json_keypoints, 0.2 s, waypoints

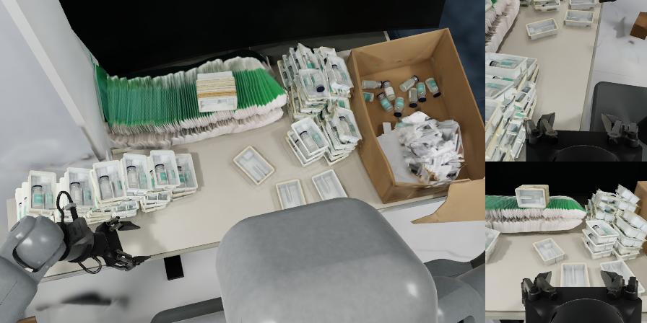R 335 -185 102, 87 1 -50, 0 -100 -1, 79. L 347 185 107, 10 -59 -80, -99 -17 0, 74. Camera -18 38 1350, 38 -9 -92, -23 -97 0
{"right": {"points": [230.9, -185.7, 161.4, 334.8, -135.5, 102.0, 335.2, -234.4, 101.4]}, "left": {"points": [335.1, 256.7, 203.0, 300.9, 177.5, 107.1, 393.9, 193.3, 107.4]}}

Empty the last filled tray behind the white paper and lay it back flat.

{"done": true}
